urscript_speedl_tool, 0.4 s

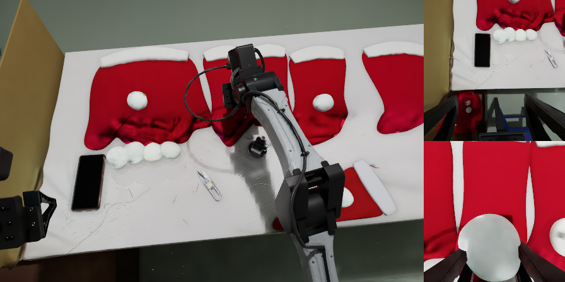R 70 656 476, -8 84 54, 99 0 16, 43. L -301 428 98, -4 88 48, 99 -2 11, 80. Camera 748, -1 89 45, 100 1 0

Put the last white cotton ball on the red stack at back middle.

speedl(in_tool([-0.010, 0.000, 0.019, 0.00, 0.00, -0.01]), a=5) # right
rq_move(155) # right
speedl(in_tool([0.000, 0.000, 0.000, 0.00, 0.00, 0.00]), a=5) # left
rq_move(48) # left
